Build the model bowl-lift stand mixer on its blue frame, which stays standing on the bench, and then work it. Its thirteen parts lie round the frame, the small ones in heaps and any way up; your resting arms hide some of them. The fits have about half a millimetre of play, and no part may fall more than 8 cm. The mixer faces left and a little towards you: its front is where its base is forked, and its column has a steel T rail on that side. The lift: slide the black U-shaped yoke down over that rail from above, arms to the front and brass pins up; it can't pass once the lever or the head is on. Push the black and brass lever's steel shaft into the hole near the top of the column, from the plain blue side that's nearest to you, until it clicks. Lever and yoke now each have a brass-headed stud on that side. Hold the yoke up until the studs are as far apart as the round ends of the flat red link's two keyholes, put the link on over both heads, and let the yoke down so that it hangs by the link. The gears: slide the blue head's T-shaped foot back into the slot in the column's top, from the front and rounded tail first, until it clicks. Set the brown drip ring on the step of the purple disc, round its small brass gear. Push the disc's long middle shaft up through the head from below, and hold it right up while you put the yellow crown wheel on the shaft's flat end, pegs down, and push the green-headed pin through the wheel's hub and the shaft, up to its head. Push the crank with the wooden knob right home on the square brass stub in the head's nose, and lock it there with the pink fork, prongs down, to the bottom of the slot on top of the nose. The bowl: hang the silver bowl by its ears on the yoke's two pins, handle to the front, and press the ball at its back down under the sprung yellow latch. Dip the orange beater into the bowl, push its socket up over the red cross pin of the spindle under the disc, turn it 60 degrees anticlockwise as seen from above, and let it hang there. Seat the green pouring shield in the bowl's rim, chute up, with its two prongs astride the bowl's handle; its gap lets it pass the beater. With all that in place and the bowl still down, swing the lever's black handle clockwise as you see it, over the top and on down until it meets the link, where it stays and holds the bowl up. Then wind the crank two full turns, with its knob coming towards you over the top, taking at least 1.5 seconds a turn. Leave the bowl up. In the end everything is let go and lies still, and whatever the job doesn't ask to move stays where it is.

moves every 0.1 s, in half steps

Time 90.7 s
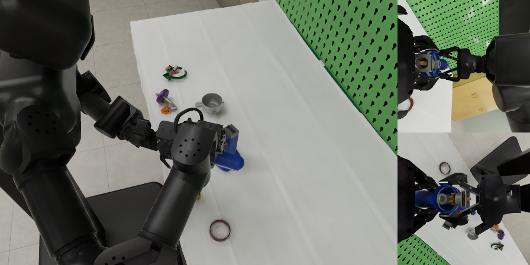C552 R512700384515593532528465589044e467650289 L506694383595497469472536411062e392707461

R500500500500500500514
R500500500500500500512
R500500500500500500509
hold
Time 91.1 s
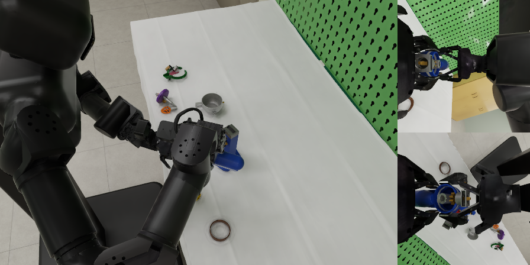C552 R512700384515593532528465589055e467650289 L505694383595497469472536411062e392707461

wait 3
R498484495
R495468490
R498448482
R494440479
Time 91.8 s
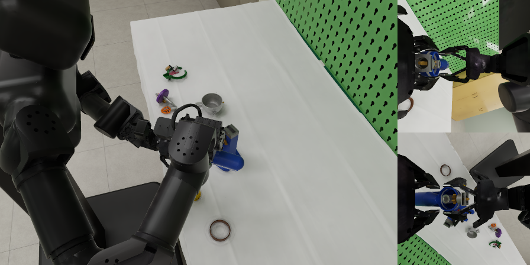C552 R511693381514594532528465589055e466647287 L505694383595497469472536411062e392707461

R495430477
R494426475
R499454485
R502484494
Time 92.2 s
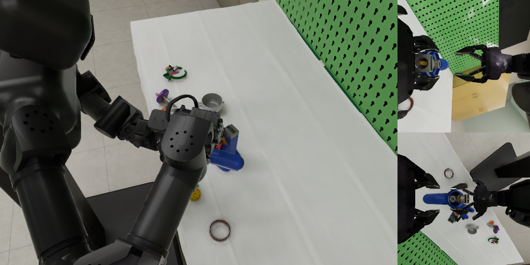C552 R509682378515593532528465589055e464642284 L505694383595497469472536411062e392706461

hold
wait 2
R511496499504494493500 L503492528496508501490
R521492501508488488500 L505486559489516501490
R528492499511486487500 L508480581490516499490
